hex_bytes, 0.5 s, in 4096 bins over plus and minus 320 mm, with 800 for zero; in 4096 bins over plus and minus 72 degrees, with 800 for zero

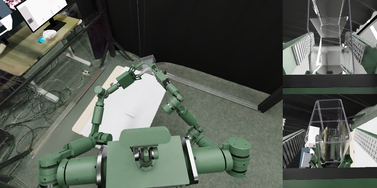R 48 833 745, -42 26 87, 37 92 -10, 85. L 9 851 770, 82 -27 50, -37 -92 10, 61. Camera 1265, -1 84 54, 100 2 0

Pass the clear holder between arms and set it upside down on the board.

8027F98017FE7FE8067848057FC80080280380D750
